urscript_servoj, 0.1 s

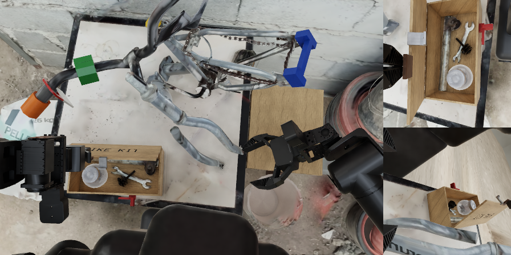R joints -4 -62 17 -129 -36 33 76, 244 -119 185, -35 81 -47, 92 20 -33, 94. L joints -115 103 -103 -146 -10 -43 -87, 240 297 252, 23 1 -97, -7 100 0, 0. Camera 155 13 1051, 22 2 -98, 9 -100 0
servoj([-0.0742, -1.0859, 0.2920, -2.2432, -0.6352, 0.5840, 1.3183]) # right
rq_move(0) # right
servoj([-2.0026, 1.7926, -1.8058, -2.5519, -0.1720, -0.7461, -1.5166]) # left
rq_move(255) # left

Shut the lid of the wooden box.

servoj([-1.9912, 1.8218, -1.8082, -2.5831, -0.1581, -0.7498, -1.5381]) # left
